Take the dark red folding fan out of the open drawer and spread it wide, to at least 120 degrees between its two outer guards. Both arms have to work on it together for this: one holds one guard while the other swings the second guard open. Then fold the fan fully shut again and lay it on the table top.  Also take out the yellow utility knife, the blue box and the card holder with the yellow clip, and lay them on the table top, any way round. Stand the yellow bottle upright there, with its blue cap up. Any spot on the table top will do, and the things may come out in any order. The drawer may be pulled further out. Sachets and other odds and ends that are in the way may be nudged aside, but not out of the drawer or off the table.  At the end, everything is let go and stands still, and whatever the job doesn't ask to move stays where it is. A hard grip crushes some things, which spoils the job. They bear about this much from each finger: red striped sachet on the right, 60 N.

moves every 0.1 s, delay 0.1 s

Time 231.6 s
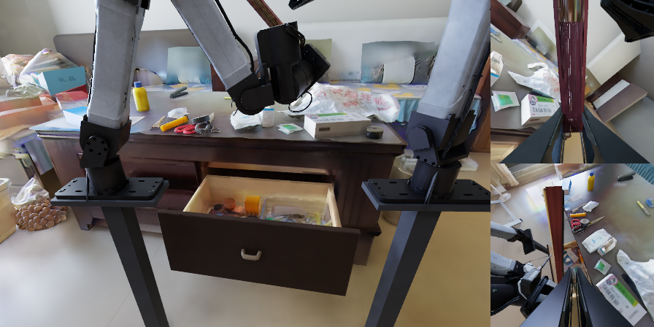C527 R529482422432568527547512587009 L538515408545489589557427462021

R543493522508513495500 L472490539497491507490
R536496519506511495500 L475485531498493503490
R535498520507512494500 L474480527498495502490
R536499521507513494500 L473483525497496504490
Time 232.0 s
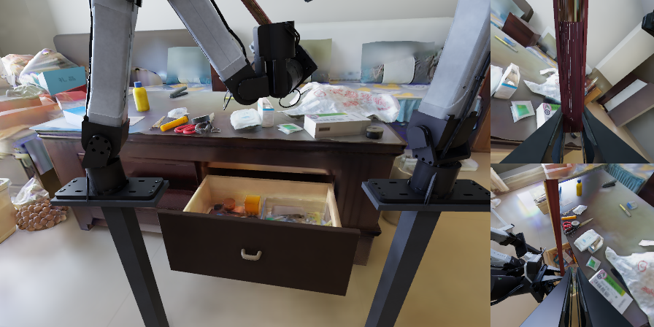C527 R536479424434566536554508584009 L531515419537495593567432470021

R542499525509515494500 L469486529496496506490
R537501524507513494500 L473486524497496504490
R527504521506510493500 L472488522497496504490
R519507519504507493500 L470491521496496505490
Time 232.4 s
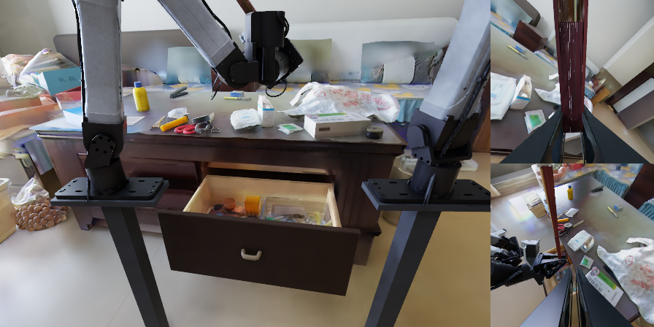C527 R543477426436564544560505580009 L524514428532501595573437476021

R518508518503507493500 L464491525495495506490
R518508517502507493500 L469487520497495503490
R518508517502507493500 L467488518496495503490
R516508516502506494500 L466492517495495504490
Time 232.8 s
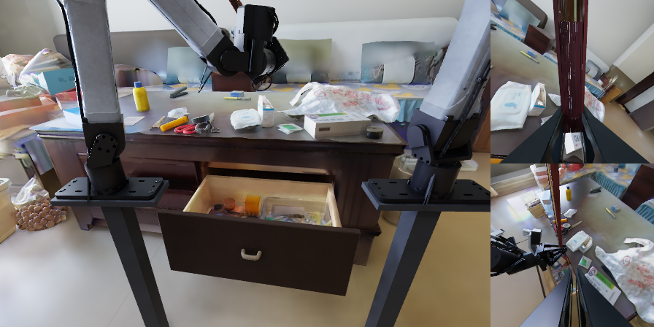C527 R544477427438564546561503579009 L516514436527509596580443483021

R511507513501505495500 L460493520494494505490
R506507509500503496500 L465490516496495503490
R503506506 L464492513496495503490
R501505504 L463494512495495504490
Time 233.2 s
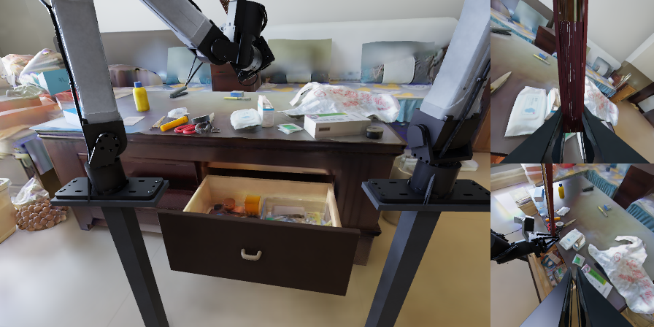C527 R547478430443566549564498577009 L506515442522517596585449490021

R499503502 L456495515494494505490
L463491512496494503490
R499499499 L463492508496494503490
R499499499 L462493507495495504490
